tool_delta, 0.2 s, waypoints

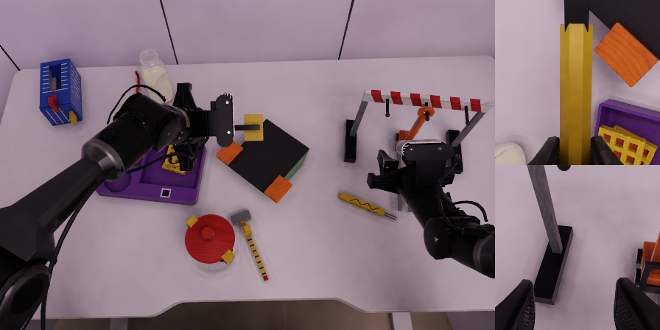R 250 710 362, -11 52 85, 99 10 7, 40. L -108 672 405, 17 87 47, 1 48 -88, 14. Camera 850, -3 90 44, 100 3 0

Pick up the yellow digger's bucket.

R501464482516505500501 L506509479506501517486
